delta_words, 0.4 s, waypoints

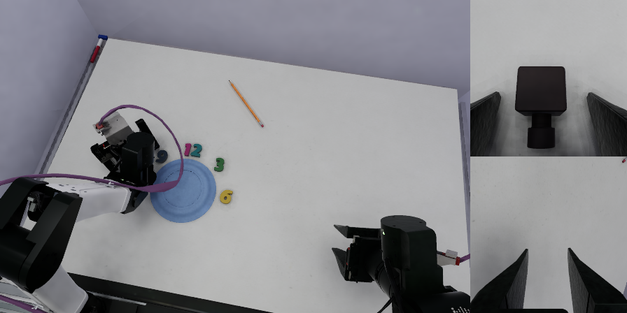R 217 624 64, 2 88 47, 6 -47 88, 45. L -300 761 339, -53 34 77, 82 0 57, 91. Camera 779, 0 93 36, 100 0 0

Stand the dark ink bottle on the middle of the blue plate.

R left 1 up 1 away 1 tipaway 0 open 1 L tipaway 0 close 54
